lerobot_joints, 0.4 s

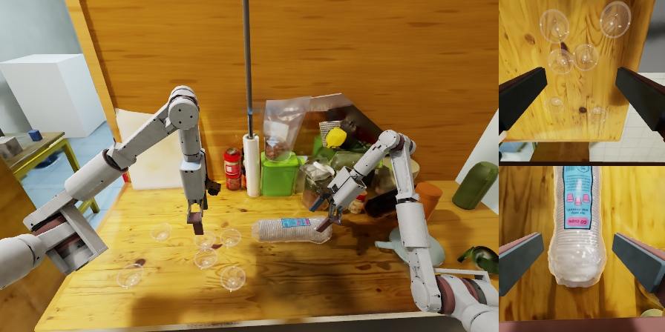R joints 151 -83 -89 -65 36 124 -77, 631 -220 70, -1 46 -89, 100 2 0, 77. L joints -152 -93 145 -95 -58 124 11, 544 110 169, 1 0 -100, -100 0 -1, 77. Torso joints 429. Base. Camera 109 0 623, 83 -2 -55, -3 -100 0
{"right_j1.pos": 150.8, "right_j2.pos": -83.1, "right_j3.pos": -88.7, "right_j4.pos": -64.8, "right_j5.pos": 35.8, "right_j6.pos": 123.9, "right_j7.pos": -77.0, "right_grip.pos": 98, "left_j1.pos": -151.6, "left_j2.pos": -92.8, "left_j3.pos": 144.9, "left_j4.pos": -94.9, "left_j5.pos": -58.2, "left_j6.pos": 124.4, "left_j7.pos": 11.4, "left_grip.pos": 98, "t1.pos": 429.0, "forward.pos": 0.0, "left.pos": 0.0, "turn_left.pos": 0.0}

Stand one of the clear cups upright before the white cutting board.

{"right_j1.pos": 152.4, "right_j2.pos": -82.4, "right_j3.pos": -88.1, "right_j4.pos": -65.0, "right_j5.pos": 36.2, "right_j6.pos": 125.9, "right_j7.pos": -76.6, "right_grip.pos": 100, "left_j1.pos": -151.6, "left_j2.pos": -92.8, "left_j3.pos": 144.9, "left_j4.pos": -94.9, "left_j5.pos": -58.2, "left_j6.pos": 124.4, "left_j7.pos": 11.4, "left_grip.pos": 100, "t1.pos": 429.0, "forward.pos": 0.0, "left.pos": 0.0, "turn_left.pos": 0.0}
